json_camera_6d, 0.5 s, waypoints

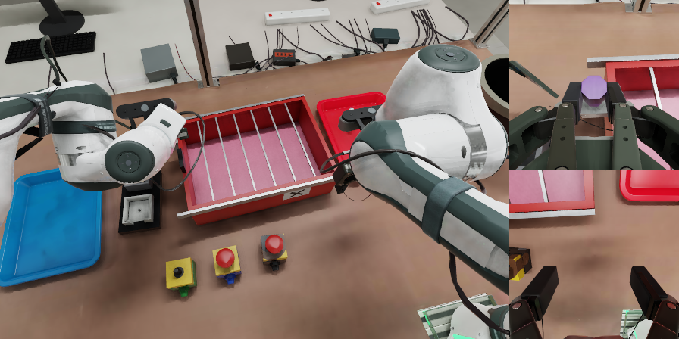R 247 39 659, 1 49 87, 98 -18 9, 82. L -247 -102 774, -15 -26 96, 98 -19 10, 26. Camera 790, -1 -48 -88
{"right": {"position": [0.247, 0.039, 0.659], "rotation": [-0.205, -0.855, 0.477, 0.979, -0.184, 0.090], "gripper": 0.082}, "left": {"position": [-0.247, -0.102, 0.774], "rotation": [-0.153, -0.948, -0.279, 0.978, -0.186, 0.099], "gripper": 0.026}}

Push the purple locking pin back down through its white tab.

{"right": {"position": [0.247, 0.039, 0.659], "rotation": [-0.205, -0.855, 0.476, 0.979, -0.184, 0.091], "gripper": 0.083}, "left": {"position": [-0.247, -0.095, 0.791], "rotation": [-0.147, -0.948, -0.282, 0.978, -0.181, 0.099], "gripper": 0.000}}
